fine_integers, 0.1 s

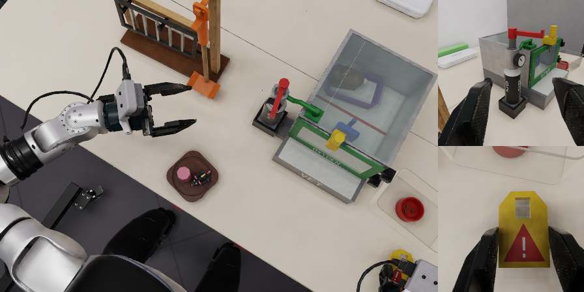R 280 -353 45, 63 4 -77, 7 -100 1, 44. L 311 129 200, 66 -75 0, -75 -66 0, 55. Camera 145 -36 849, 20 12 -97, 52 -85 0
27980,-35331,4500,-29428,-1077,-10556,4362,31138,12883,19980,17136,-7759,17159,5451

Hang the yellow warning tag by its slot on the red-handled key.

28119,-35023,4698,-29355,-1083,-10589,0,31139,12884,19982,17139,-7750,17137,5448
